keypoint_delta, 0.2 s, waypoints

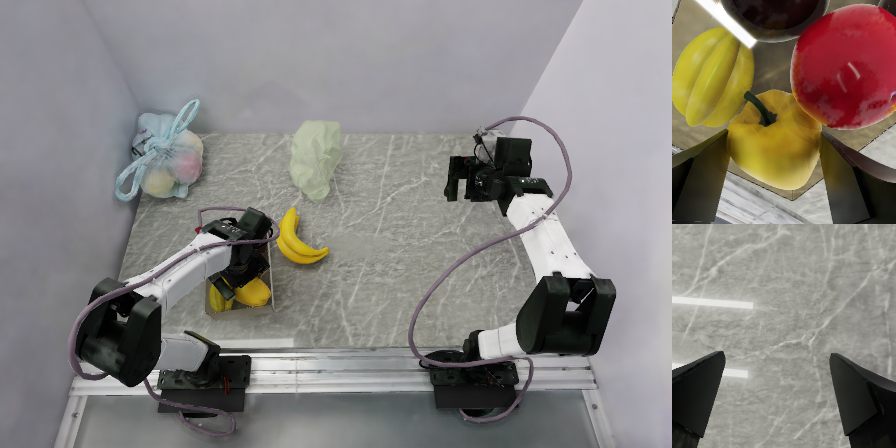R 333 749 565, -11 68 72, 99 5 11, 87. L -204 879 368, -25 95 21, 71 3 71, 71. Camera 950, 2 85 52, 100 -2 0

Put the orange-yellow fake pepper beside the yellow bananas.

R500500500500500500500499500 L504437502470498472528501530
